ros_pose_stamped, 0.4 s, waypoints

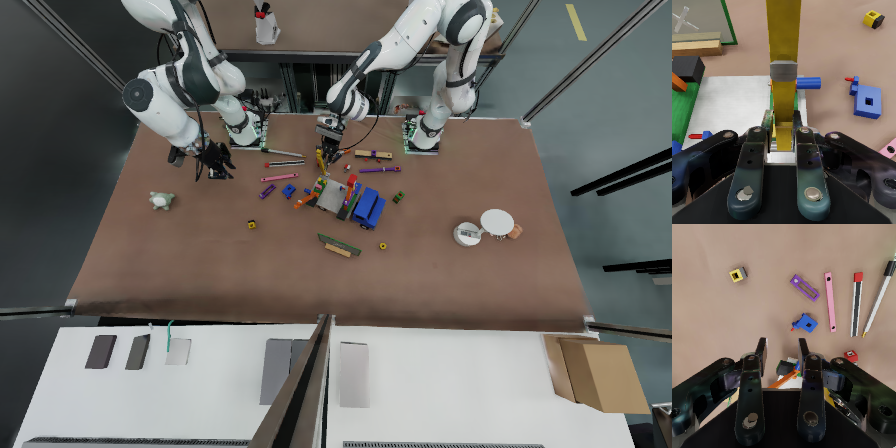R 450 -373 363, -9 9 -99, -99 5 9, 33. L 295 -43 169, 73 -31 -61, -41 -91 -3, 16. Camera 877 25 1053, -31 0 -95, -2 100 0
right_pose: {position: {x: 0.4503, y: -0.3730, z: 0.3633}, orientation: {x: -0.686, y: 0.725, z: 0.063, w: 0.001}}
right_gripper: {position: 0.0328}
left_pose: {position: {x: 0.2949, y: -0.0433, z: 0.1695}, orientation: {x: 0.877, y: -0.195, z: 0.432, w: 0.081}}
left_gripper: {position: 0.0160}

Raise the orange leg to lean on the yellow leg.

right_pose: {position: {x: 0.4504, y: -0.3731, z: 0.3631}, orientation: {x: -0.686, y: 0.725, z: 0.063, w: 0.000}}
left_pose: {position: {x: 0.2972, y: -0.0457, z: 0.1567}, orientation: {x: 0.875, y: -0.191, z: 0.435, w: 0.094}}
left_gripper: {position: 0.0000}
